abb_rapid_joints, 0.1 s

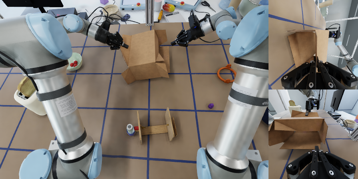R joints 80 -50 85 -111 -36 -108, 703 -144 101, 0 82 -57, 100 0 0, 1. L joints -79 -128 -82 -101 33 43, 637 133 146, -19 -89 -41, -2 -42 91, 3. Camera 1 -2 775, 49 10 -87, 6 -100 -8
T_ROB_R: MoveAbsJ [80.1,-50.0,84.7,-110.9,-35.9,-107.6], vmax, fine, tool0;
T_ROB_R: g_MoveTo 0.8;
T_ROB_L: MoveAbsJ [-79.1,-128.0,-82.2,-101.0,33.0,42.5], vmax, fine, tool0;
T_ROB_L: g_MoveTo 3.5;

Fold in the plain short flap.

T_ROB_R: MoveAbsJ [80.5,-48.4,79.6,-107.9,-35.7,-106.9], vmax, fine, tool0;
T_ROB_R: g_MoveTo 0.5;
T_ROB_L: g_MoveTo 0.0;
